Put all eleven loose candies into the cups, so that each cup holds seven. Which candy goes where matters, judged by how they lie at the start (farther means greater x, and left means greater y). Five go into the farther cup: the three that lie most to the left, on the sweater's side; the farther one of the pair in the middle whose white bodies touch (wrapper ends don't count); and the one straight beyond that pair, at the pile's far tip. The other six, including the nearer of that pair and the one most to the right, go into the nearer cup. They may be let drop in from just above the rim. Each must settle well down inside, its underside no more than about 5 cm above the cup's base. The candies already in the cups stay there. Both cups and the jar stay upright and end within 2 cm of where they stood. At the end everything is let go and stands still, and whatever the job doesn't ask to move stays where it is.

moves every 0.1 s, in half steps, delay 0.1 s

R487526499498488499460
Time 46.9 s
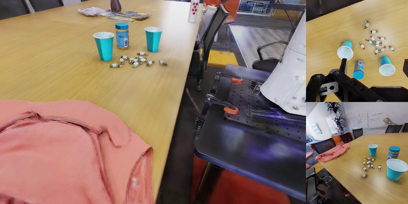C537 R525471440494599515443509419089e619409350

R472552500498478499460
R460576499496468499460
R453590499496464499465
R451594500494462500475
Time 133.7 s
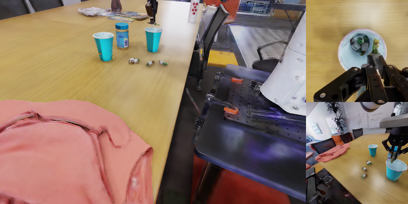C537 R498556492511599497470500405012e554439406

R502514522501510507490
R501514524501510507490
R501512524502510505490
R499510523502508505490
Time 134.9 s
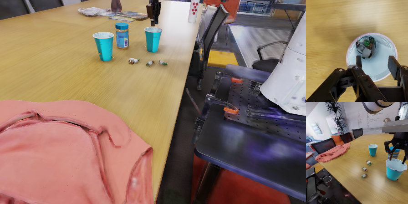C537 R500559496509600497463500407047e554441408

R496502505
hold
hold
hold
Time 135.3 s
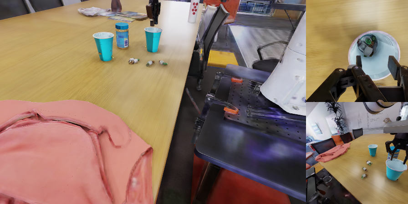C537 R499560497508600497462500407047e554442409

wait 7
R509494473502508501500
R514488448501516503500
R523488421501524503500
R529482400501530503500
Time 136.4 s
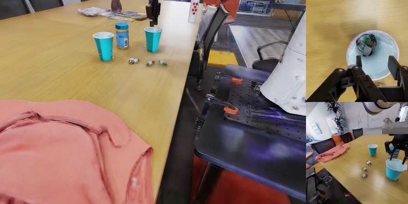C537 R499560495506600497460500408047e555441408

R533484390501534503500
R537486386502534501500
R541496385504536501500
R543502388504536501500
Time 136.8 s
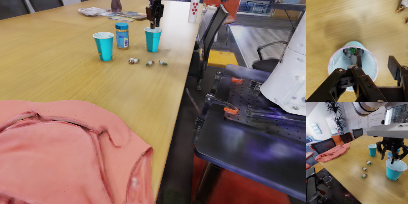C537 R501560483504600497448499415047e557433402

R545510393504536501500
R546516396504536501500
R544522401504536501500
R542528407504536501500
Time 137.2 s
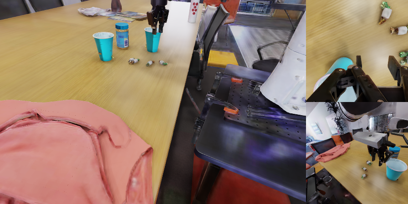C537 R504564470502600497435499424047e559427396

R537534412504534501500
R535540417504534500500
R532546425504536500500
R530552430504536500500
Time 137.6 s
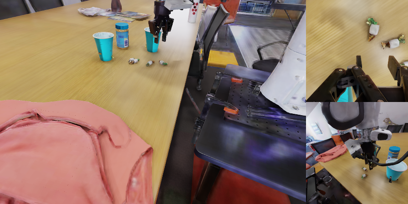C537 R507571459501600499425499434047e559425393

R524560449502530501500
R521566470503522499500
R515556484503514499500
R509554493501510498500
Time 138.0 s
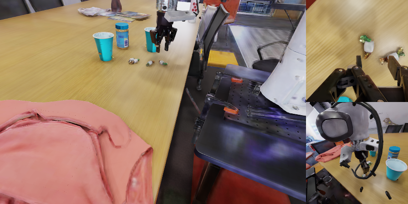C537 R510579452500600499417499444047e557427392

R504548495501508498500
R501544496500506500500
R499538502
R500532504
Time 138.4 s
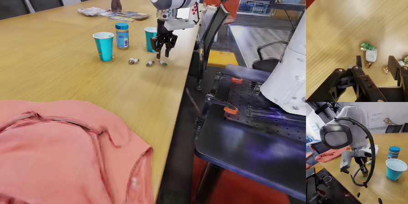C537 R511586451500600500416500445047e554430394

R500522504
R500520504
R501520503
R502520501
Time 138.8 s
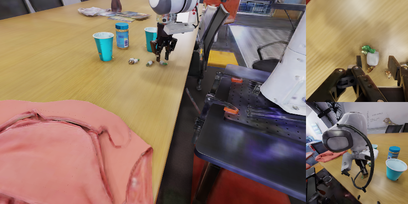C537 R511589451500600500416500446047e552433396

R503520499
R503518499
R502514501
R501510503
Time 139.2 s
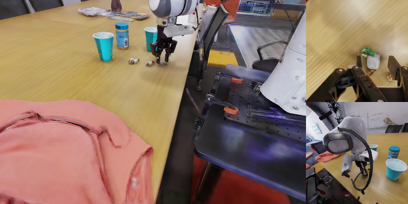C537 R511591450500600500415500447047e551434397

R501506503
R503504503
R503502503
hold
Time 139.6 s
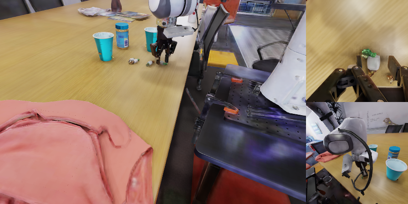C537 R511592451500600500415500447047e551435397

hold
hold
hold
hold
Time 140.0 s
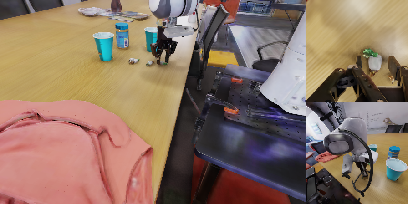C537 R511592451500600500415500447047e551435398

R498500499500500500460
R498500499500500500460
R500500500500500500460
R501500498501500498466
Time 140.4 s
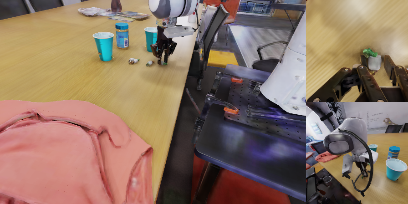C537 R511592451500600500415500447030e551435398

R501500498501500498476
R501500498501500498482
R500500500501500498482
R501500498501500498482
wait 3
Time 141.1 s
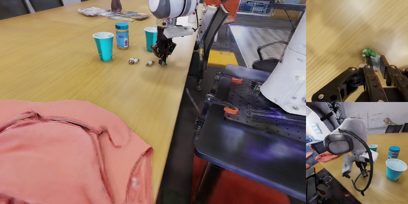C537 R511592451500600500416500447018e551435398

hold
R501462509500504500490
R500422515
R495388528498516499490
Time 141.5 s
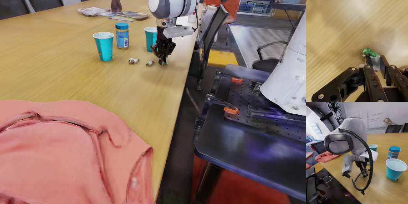C537 R511591451500600501415501447018e551434396

R490362535497524501490
R487356542497530501490
R488364547497532501490
R490386548498532499490
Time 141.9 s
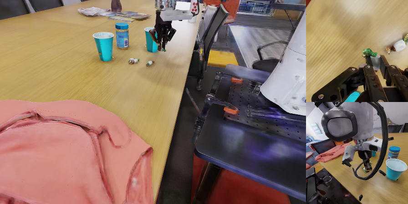C537 R508575459500600501410500457018e556428392

R491404550498530499490
R489422554497528497490
R489432560497526497490
R486442568499526497490
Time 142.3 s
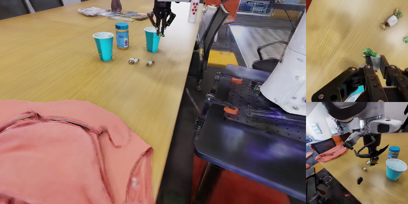C537 R506561467499600501404499471018e560424390

R483452575499526497490
R482470583499526497490
R479486591497526497490
R480506589497524497490
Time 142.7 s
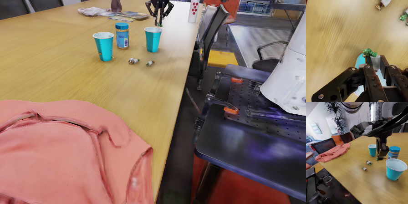C537 R503553477499600501401499484018e559425392

R480518582496522499490
R481524570496520499490
R485520548496514500490
R487520538496512500490
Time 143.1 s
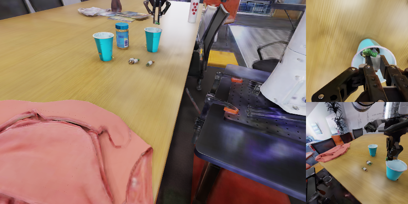C537 R501555488501600502400501494018e555431397

R490516530496512500490
R491514529495512502490
R492512525495510502490
R495512524495510502490
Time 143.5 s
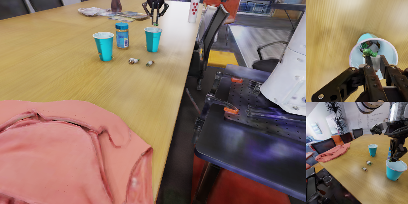C537 R500557492501600502400501498018e552435400

R496512522495508502490
R494512521497508503490
R494512519497508503490
R495508513495508502529
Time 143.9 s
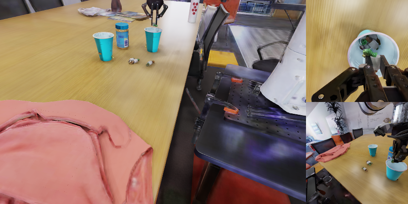C537 R499559495501600502400501501018e551438401

R496504509495506502529
R498502506495504502529
R499500504495504502527
R501500503495504502518
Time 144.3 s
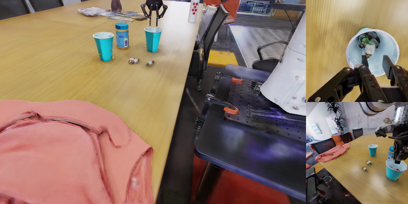C537 R498560496502600502400502502035e550439402

R502500501495504502508
hold
hold
hold
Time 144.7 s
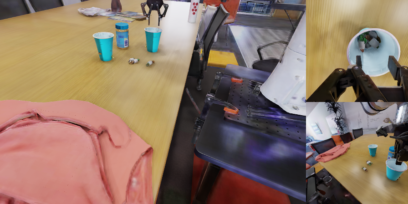C537 R499559497501600500400501504047e550440403

R494502498
R497500497
hold
hold
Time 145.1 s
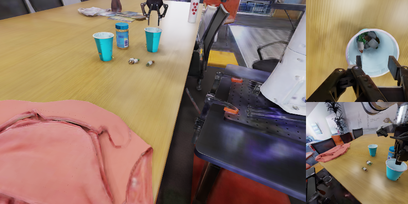C537 R498560496501600500400501504047e551440403

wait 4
R500492472502508501500
R499486444502516501500
R497490417502522501500
R496492397502524501500
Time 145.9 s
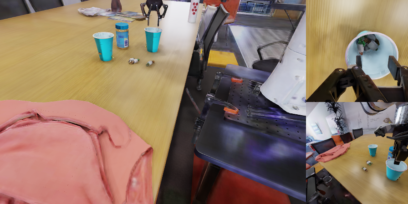C537 R498560494501600499400501508047e551439402

R501500389502526501500
R508506389504528501500
R513514393504528501500
R516520396504528501500
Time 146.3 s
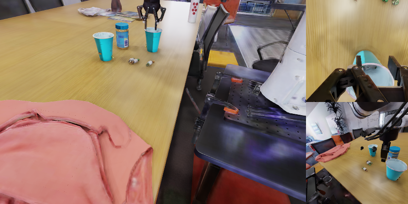C537 R495562480501600498402501521047e550434396

R514526400504528501500
R513528402504530500500
R512532406504530500500
R510534409504530501500
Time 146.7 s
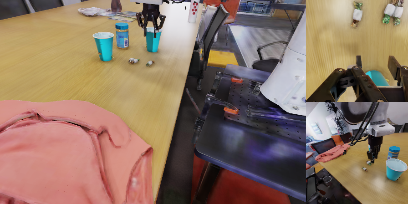C537 R494567466501600498406502534047e550431390

R510540416504528501500
R510544420506528502500
R511556440506524502500
R508564458506518502500
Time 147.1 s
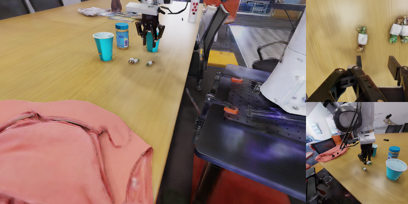C537 R494574454501600498412502547047e547431386

R509556478504512500500
R509554495504508500500
R506548502504504500500
R502542505
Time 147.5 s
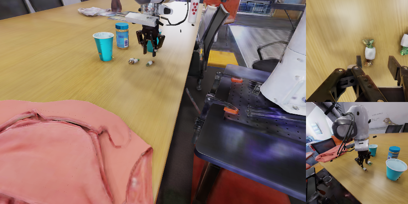C537 R495583449501600498415502552047e544434386

R499538508
R498532510
R497524512
R498520510
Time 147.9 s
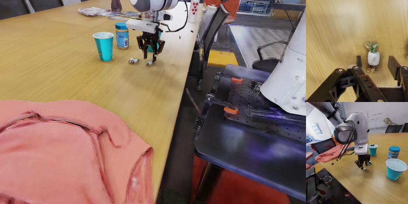C537 R495588448502600498415502553047e542437387

R499520508
R499518508
R500518506
R501518507
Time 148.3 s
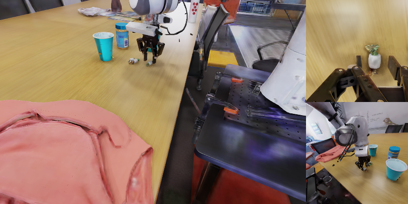C537 R496590448502600498416502554047e541439388

R501514509
R501508509
R498504510503496503500
R498502510503496503500
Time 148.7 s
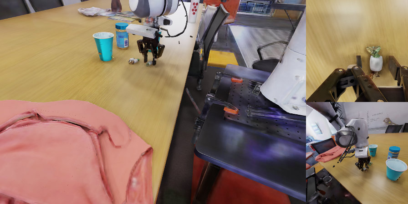C537 R496592448502600498416502554047e540440388

R499502508503496503500
R501502509503496503500
R501502507
R503502503
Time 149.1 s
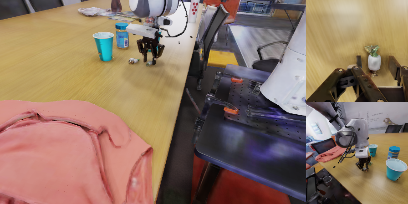C537 R495592449501600499415501553047e540440389

hold
hold
hold
hold
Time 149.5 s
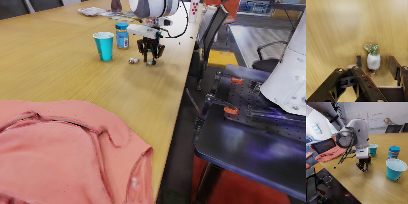C537 R496593449500600500415500553047e540440389

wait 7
R498496499500500500460
R498496499500500500460
R498498499500500500460
R498498499500500500466
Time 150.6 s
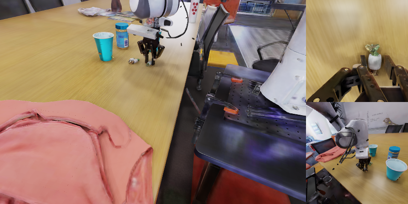C537 R496593449500600500415500553030e540440389

R498496499500500500476
R498498499500500500482
R498498499500500500482
R498498499500500500482
R501498498
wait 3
R502460505
R502420512
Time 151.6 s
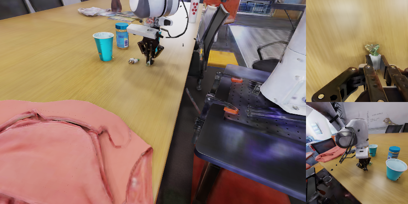C537 R495592449500600500415500553018e541439389

R504388527
R510368539
R517378548499500497490
R520394553
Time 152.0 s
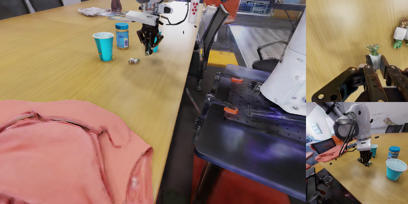C537 R494578454498600500414498552018e545433386

R522416558499500493490
R518432563499498493490
R513442574500498494490
R510448584500498494490
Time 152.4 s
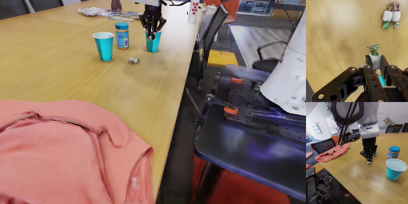C537 R496565462498600500414498551018e552427386

R511456591500498494490
R513460598500496494490
R512470604500496494490
R513482608500496494490
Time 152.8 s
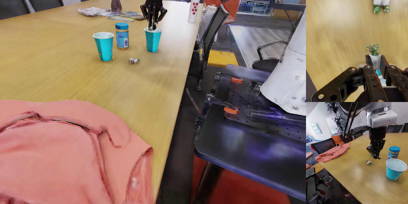C537 R497557472497600500414497552018e553427389

R509498585499496491490
R507512580499496491490
R503522574499494491490
R502524572501494492490
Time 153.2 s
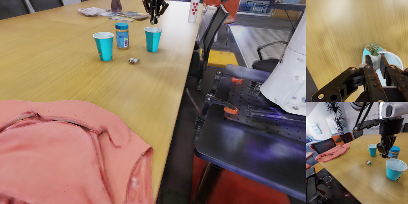C537 R498553483497600500414498551018e553430393

R500522558500496494490
R499526551500496494490
R498528542498496495490
R497528540
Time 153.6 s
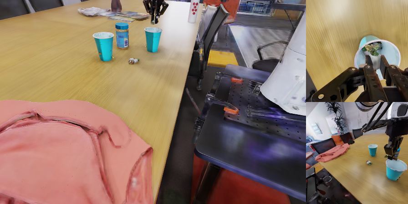C537 R499555490499600501414498550018e551434396

R498528538
R497526535
R496526533
R496526531
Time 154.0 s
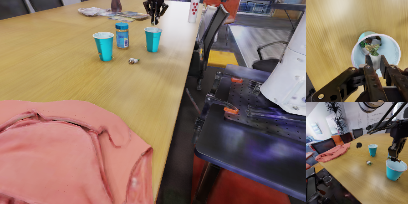C537 R499557493499600501413499550018e550436399

R495526528
R496522522498498499518
R495518517498498499518
R494516515496498499518
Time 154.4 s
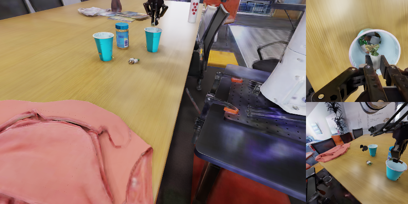C537 R499558495500600501413499549022e550438400

R495514513498498499511
R495514513
R497514512
R499512508
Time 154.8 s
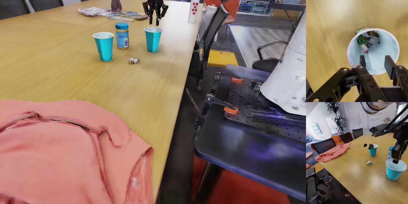C537 R499559496500600501413499549037e549439401

R499506504
hold
hold
R499496497
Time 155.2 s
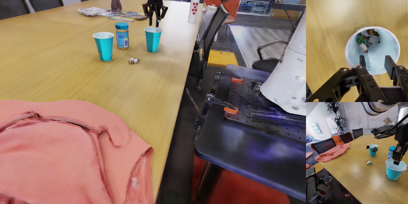C537 R499561497500600500413500549037e549441402

R501496496
R503498497
R503498497
R503498497
R503498497
R503498497
R503498497
R503498497
R503498497
R503498497
R503498497
R503498497
R501496498
hold
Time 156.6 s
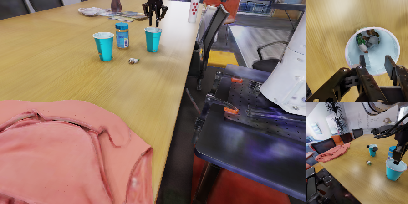C537 R499560497500600500413500549037e549441402

hold
hold
hold
hold
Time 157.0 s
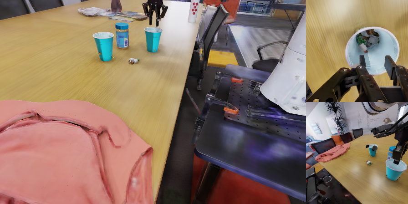C537 R499560497500600500413500549037e549440402

hold
R485492477
R470484456
R458484434
R449486422
R450498420501500498500
R455510424
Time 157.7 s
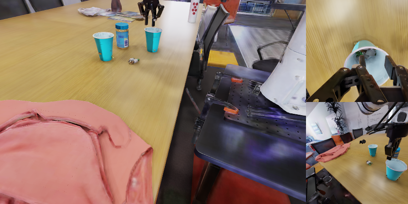C537 R492558488499600498412500547037e548438398

R459524430
R461534435
R464544440505500498500
R463550442
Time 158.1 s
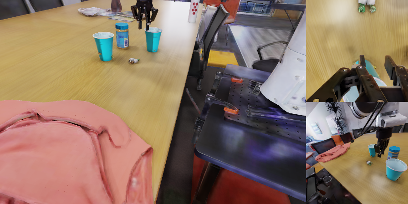C537 R485561476500600497411501546037e546437393

R465560452505500498500
R467568459507502499500
R470580468507502499500
R471590476507502499500
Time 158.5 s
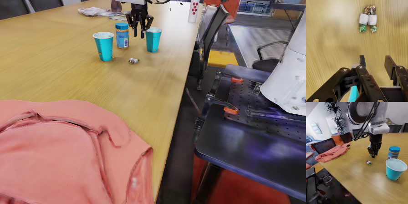C537 R481568466500600498411501545037e543438391

R478570489
R480570496
R482564502
R480562503
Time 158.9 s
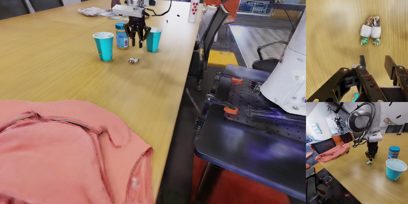C537 R479578462501600499410502544037e540442390

R480548507
R480546512
R480542513
R479540515
